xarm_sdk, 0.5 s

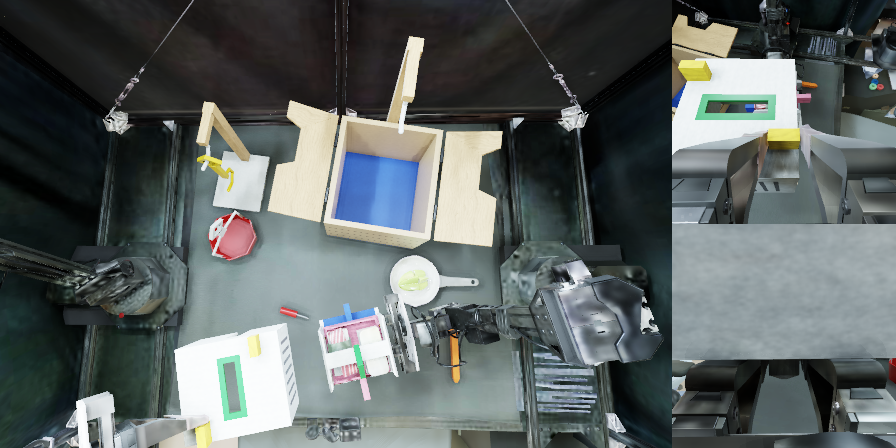R -112 -26 155, -22 96 16, 98 22 -1, 22. L -167 160 453, 15 -77 -62, -98 -19 -1, 23. Camera -1 1 881, 17 2 -98, 0 -100 -2
right.set_servo_cartesian([-112.3, -25.9, 154.9, -2.4, -80.7, -75.0])
right.set_gripper_position(300)
left.set_servo_cartesian([-167.2, 159.5, 453.3, -179.4, -51.4, -79.6])
left.set_gripper_position(312)

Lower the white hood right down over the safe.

right.set_servo_cartesian([-131.4, 32.7, 148.4, -3.3, -80.9, -72.9])
right.set_gripper_position(0)
left.set_servo_cartesian([-171.0, 92.7, 466.1, -178.8, -51.3, -76.6])
left.set_gripper_position(0)
